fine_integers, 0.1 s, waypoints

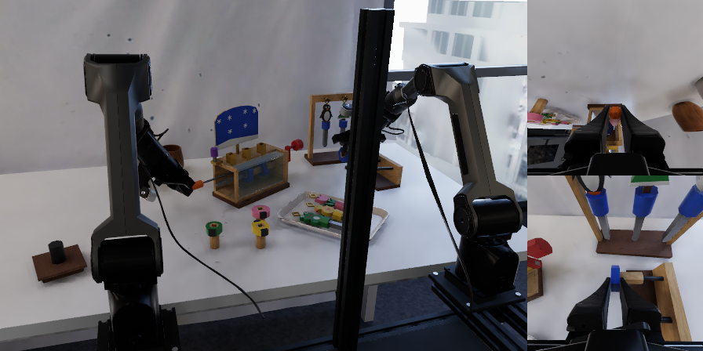R 569 -284 76, 63 17 -75, 14 -98 -10, 14. L 430 201 64, 34 -48 -81, 84 54 4, 18. Camera -578 232 528, 90 -20 -40, -22 -98 0
56881,-28391,7591,-28093,-1476,-10280,1375,42982,20133,6380,12380,22350,-3534,1756

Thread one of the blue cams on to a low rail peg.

57171,-30250,7330,-28072,-1398,-10233,0,42560,19896,5914,12433,22328,-3729,0
